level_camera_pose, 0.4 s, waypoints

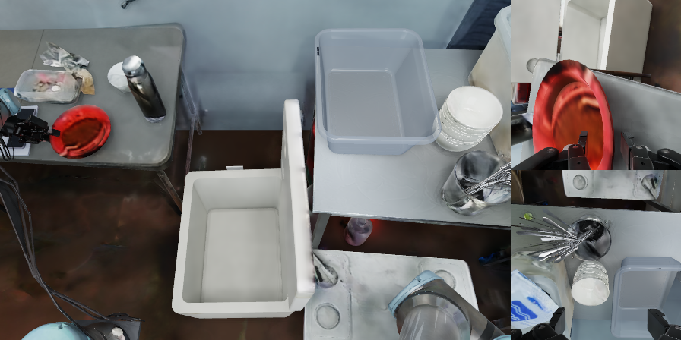R 474 510 349, 4 87 48, -100 1 5, 88. L -722 1008 671, 72 68 10, -68 73 -9, 39. Camera 1728, -4 89 46, 100 5 0
R618627337504587548400501505088 L319752418572568510432573491039

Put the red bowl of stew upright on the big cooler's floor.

L321754418573568510433573491039
